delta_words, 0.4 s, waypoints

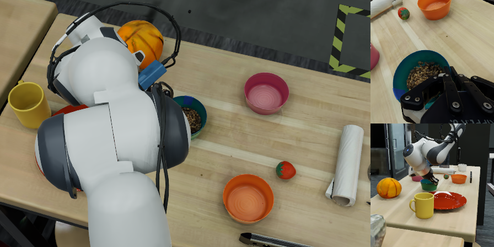R -46 1061 607, 58 68 -44, -74 23 -64, 8. Camera 1110, 0 86 51, 100 0 0

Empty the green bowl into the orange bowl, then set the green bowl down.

R right 6 up 53 near 30 tipaway 0 close 8
